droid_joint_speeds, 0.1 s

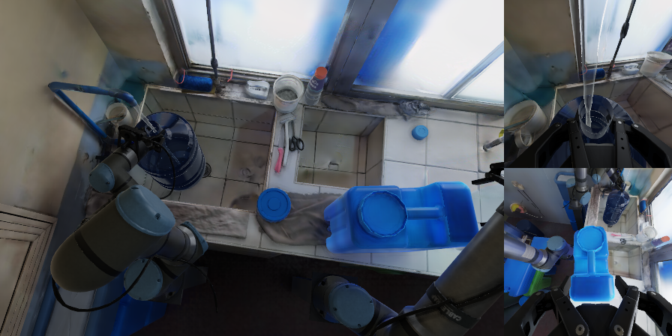R joints -117 -82 -67 -135 109 -127, 260 -487 528, -5 42 -90, 99 12 0, 88. L joints -40 -93 -149 4 44 50, 501 389 146, 79 -21 -58, -26 -97 0, 52. Camera 69 -9 1245, 29 3 -96, 11 -99 0

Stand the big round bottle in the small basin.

[0.00, 0.00, 0.00, 0.00, 0.00, 0.00, 0.00, -0.03, 0.06, 0.00, -0.03, 0.01, -0.04, 0.87]
